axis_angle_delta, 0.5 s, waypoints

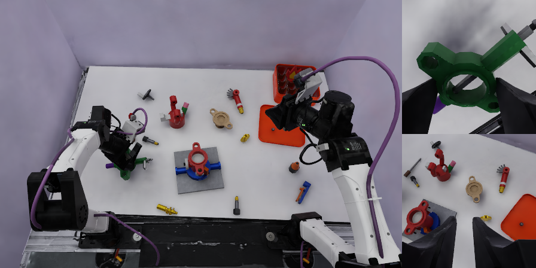R 286 -192 339, 78 54 -31, 52 -84 -15, 18. L 249 278 82, 21 -34 -92, -65 -75 13, 68. Camera -166 15 965, 51 0 -86, 0 -100 0

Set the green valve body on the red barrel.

right position: 0.0 0.0 0.0; rotation: -0.11 -0.29 -0.95 0.4; gripper: 1.8
left position: 0.2 -9.1 7.4; rotation: 0.82 0.57 0.12 5.6; gripper: 2.6
